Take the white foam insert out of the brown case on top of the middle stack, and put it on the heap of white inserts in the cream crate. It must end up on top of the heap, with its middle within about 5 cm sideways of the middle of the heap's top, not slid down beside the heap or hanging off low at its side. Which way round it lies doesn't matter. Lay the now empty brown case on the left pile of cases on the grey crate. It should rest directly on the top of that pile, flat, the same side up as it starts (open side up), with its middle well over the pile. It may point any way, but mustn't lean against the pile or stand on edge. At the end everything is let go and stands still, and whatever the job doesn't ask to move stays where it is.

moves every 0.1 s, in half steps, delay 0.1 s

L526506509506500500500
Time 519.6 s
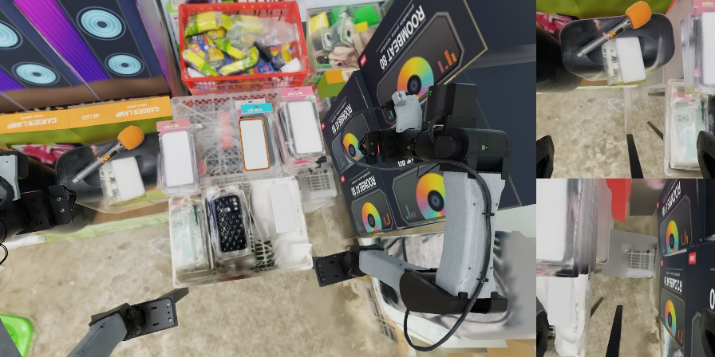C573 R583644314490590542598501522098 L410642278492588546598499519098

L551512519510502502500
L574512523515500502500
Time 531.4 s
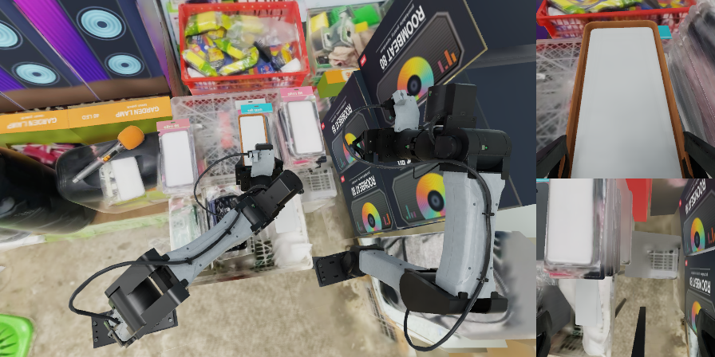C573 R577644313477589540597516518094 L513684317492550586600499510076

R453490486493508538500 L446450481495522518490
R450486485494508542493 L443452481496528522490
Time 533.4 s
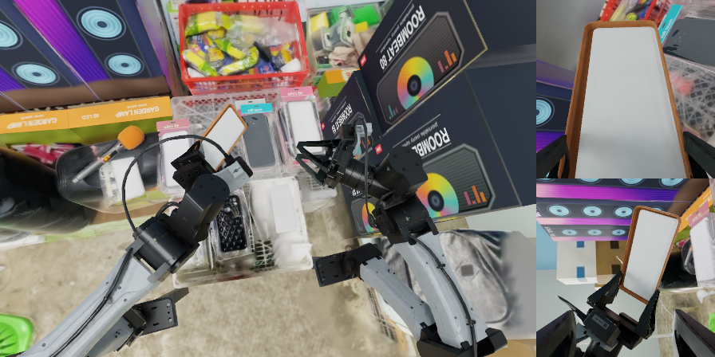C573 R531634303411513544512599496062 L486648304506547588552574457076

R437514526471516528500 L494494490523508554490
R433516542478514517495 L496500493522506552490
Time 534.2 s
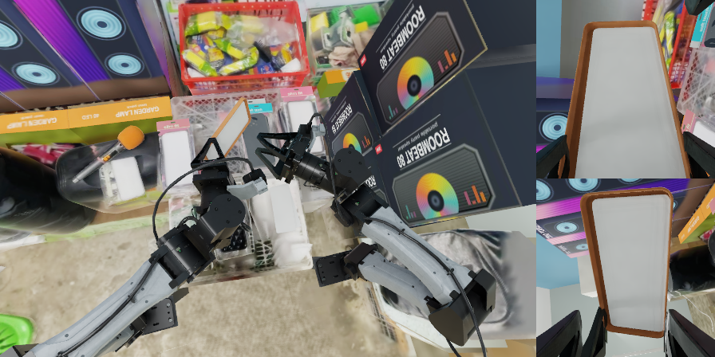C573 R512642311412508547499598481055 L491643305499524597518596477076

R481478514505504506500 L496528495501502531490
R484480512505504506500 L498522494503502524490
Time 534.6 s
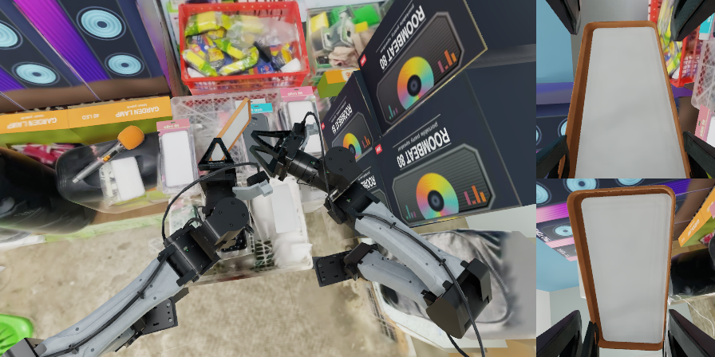C573 R509643312413507548498598482055 L492643306497519598508598481076

R487492506 L498526494499504520490
R490500504 L496526493496504517490
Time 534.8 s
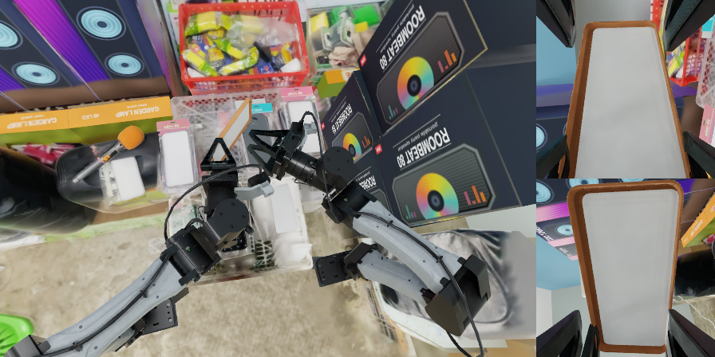C573 R508643313413506548497598483055 L492643306497518598504598482076

R490504501 L495524494495502512490
R492512499 L495522494495502510490
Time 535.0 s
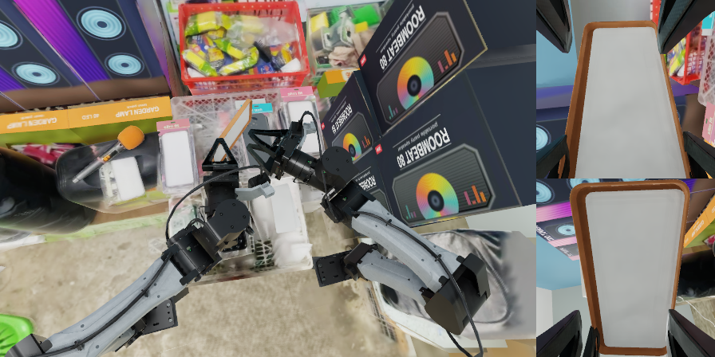C573 R508643313413505549496599484055 L492644306496517598502598483076

R492516499 L495522494495502507490
R494518500 L496522493495502507490
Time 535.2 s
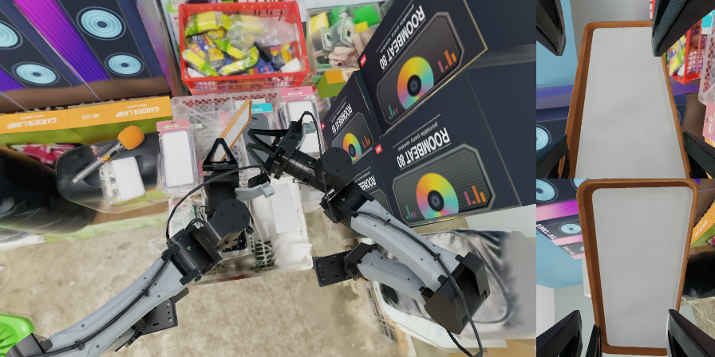C573 R507643313413504549496599485055 L492644306496518598501598482076

R494512500 L496522493495502507490
R496508501 L495522494495502507490
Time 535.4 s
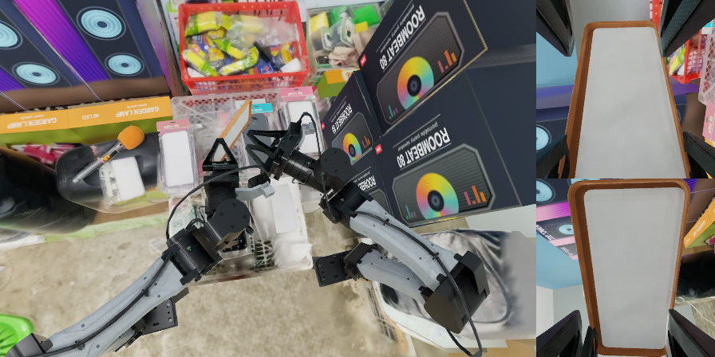C573 R507644313413504549496599484055 L492644306496518598501598482076

R496506501 L495520494495504507490
R496508501 L495520494495504507490
R496508501 L495520494495504507490
R496508501 L495520494495504507490
R494508500 L495520494497504505490
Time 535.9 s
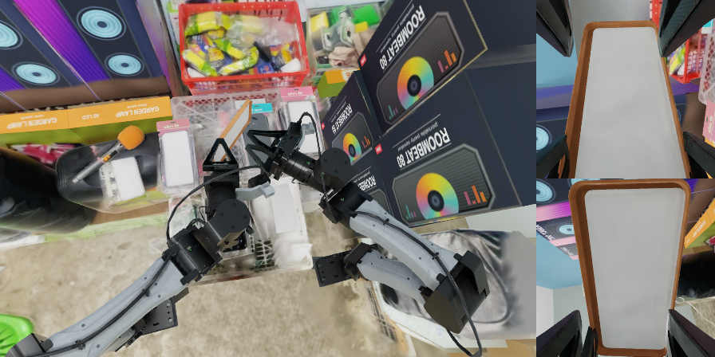C573 R507644313413504549496599484055 L492644306496518598501598482076

R496508498 L495516494497502505490
R497506500 L496506495
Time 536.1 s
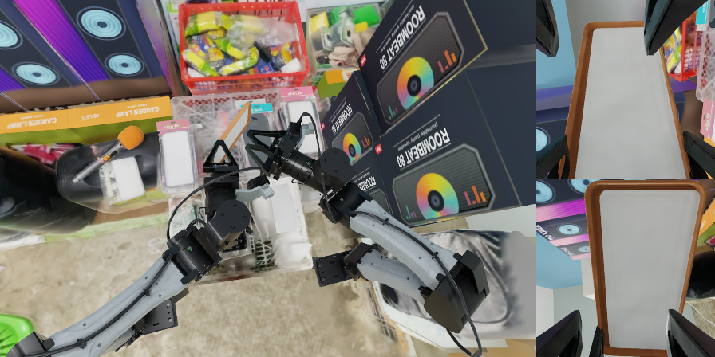C573 R507644313413504549496599484055 L492646306496519598499598481076

R497504500 L497498497
R497504500 L499500496
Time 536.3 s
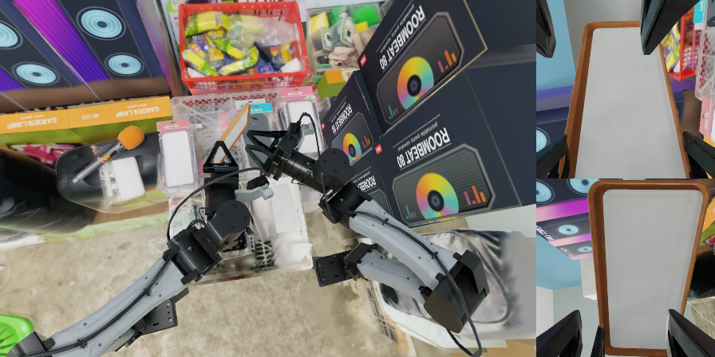C573 R507644313413504549496599484055 L492647305496519598498598481076

R497504500 L499500496
R497504500 L499500496
R497504500 L499500496
R497504500 L499498496
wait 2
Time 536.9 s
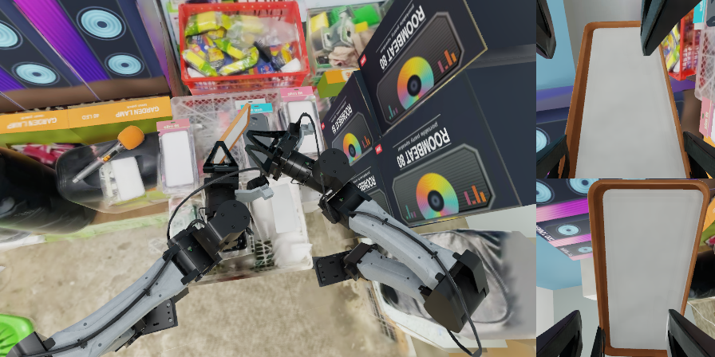C573 R507644313413505549496599484055 L492647305496519598498598481076

L499498496
hold
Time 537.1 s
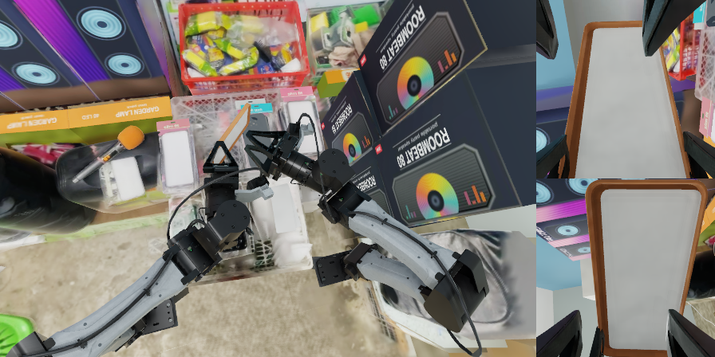C573 R507645313413505549496599484055 L492647305496519598498598481076

L497498497
L497496497
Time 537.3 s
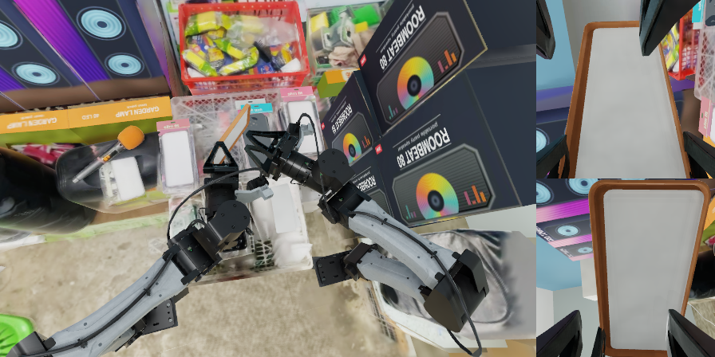C573 R507645313413505549496599483055 L492647305495519598498598480076

L499494498
L499492498
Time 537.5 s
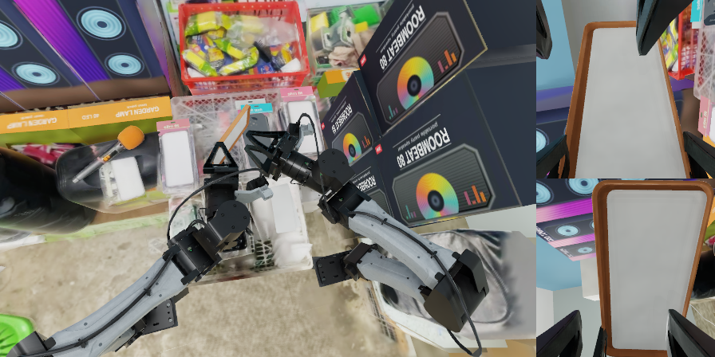C573 R507645313413505549496599483055 L492648305495520598497598480076

L499492498
L505494496508504509490
L508496493514506519490
L508500493511504522490
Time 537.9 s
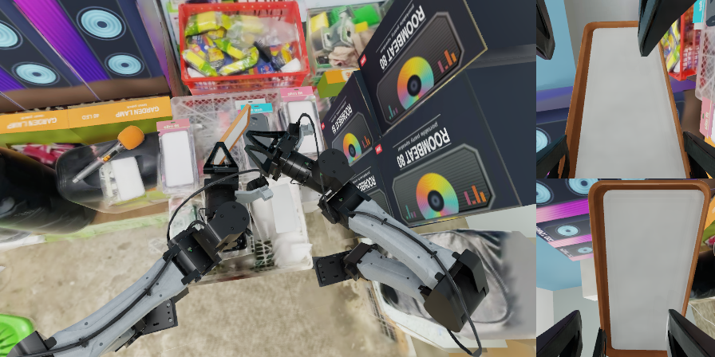C573 R507645313413505549496599483055 L492647305496517599497598483076

L506506495511504530490
L507506496516504534490
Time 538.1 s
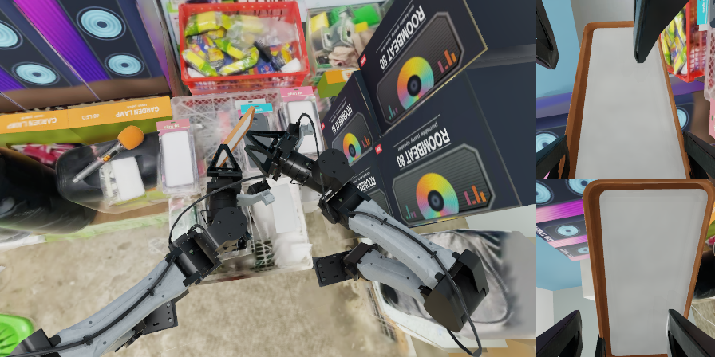C573 R507645313413505549496599483055 L493647304498513599491599487076

L507510496515502538490
L507522496510500542490
